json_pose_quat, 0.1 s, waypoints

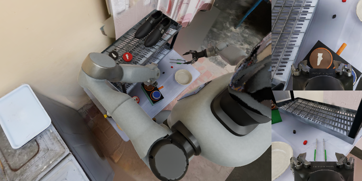R 359 -488 50, 55 60 -58, 74 -68 0, 86. L 341 -69 130, 10 -18 -98, -87 -49 0, 78. Camera 88 256 1091, 27 -21 -94, -62 -79 0
{"right": {"position": [0.359, -0.488, 0.050], "rotation": [0.186, -0.813, -0.357, -0.421], "gripper": 0.086}, "left": {"position": [0.341, -0.069, 0.130], "rotation": [0.053, 0.857, -0.504, 0.092], "gripper": 0.078}}

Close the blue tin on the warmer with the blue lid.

{"right": {"position": [0.359, -0.487, 0.051]}, "left": {"position": [0.339, -0.068, 0.142], "rotation": [0.054, 0.858, -0.503, 0.090], "gripper": 0.080}}
